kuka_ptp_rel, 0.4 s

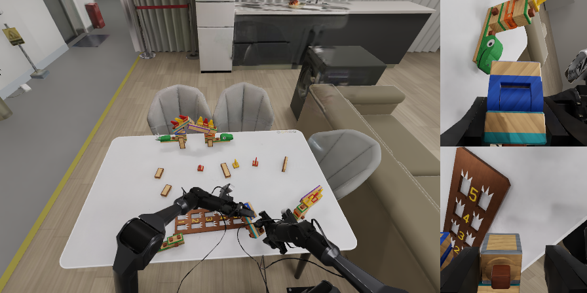R joints 25 65 -33 16 36 73, 212 -152 127, 35 34 -87, -76 -45 -47, 49. L joints -32 112 -71 -83 56 47, 274 -101 158, -13 -90 -42, -36 -35 87, 31. Camera -68 23 907, 69 -3 -72, -5 -100 0

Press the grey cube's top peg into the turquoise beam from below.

R: PTP_REL {A1 -1.74, A2 -4.11, A3 -1.76, A4 -0.66, A5 6.06, A6 0.11}
R: GRIP(51.8)
L: PTP_REL {A1 -0.04, A2 0.04, A3 -0.15, A4 0.07, A5 0.13, A6 -0.18}
L: GRIP(0.0)
